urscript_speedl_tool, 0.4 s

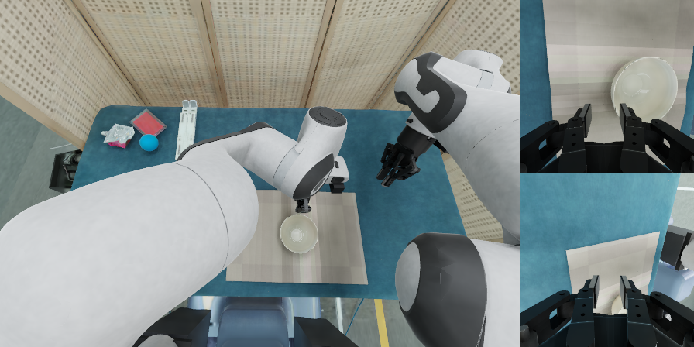R 372 591 225, -27 82 -51, -1 -53 -85, 25. L 124 641 162, 0 97 -25, 0 -25 -97, 33. Camera 759, 1 93 37, 100 -1 0

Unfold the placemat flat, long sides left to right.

speedl(in_tool([0.000, 0.000, 0.000, 0.00, 0.00, 0.00]), a=5) # right
rq_move(179) # right
speedl(in_tool([-0.113, 0.009, -0.113, 0.00, 0.00, 0.00]), a=5) # left
rq_move(154) # left
